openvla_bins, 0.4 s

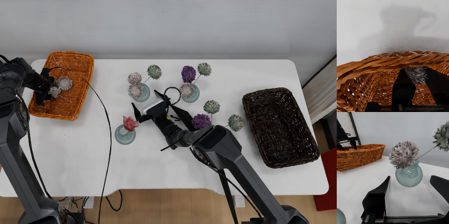R -94 -52 983, -56 -67 48, 83 -50 25, 99. L -462 -76 977, 7 27 96, 3 -96 26, 42. Camera 907, 1 -43 -90

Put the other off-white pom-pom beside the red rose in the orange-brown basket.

128 129 129 127 128 129 254 128 128 128 127 128 127 179
